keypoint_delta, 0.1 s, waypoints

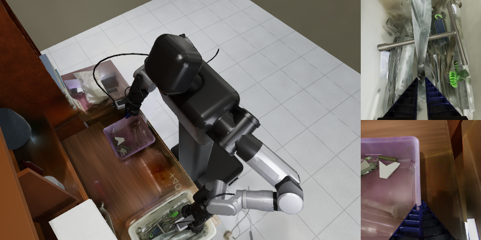R -311 1189 705, -51 79 -34, -55 0 84, 2. L 10 1193 139, -49 83 -28, -51 -1 86, 16. Camera 1239, 0 86 50, 100 0 0

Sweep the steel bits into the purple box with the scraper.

R502503502523503473482502536 L499499500493501511506501489
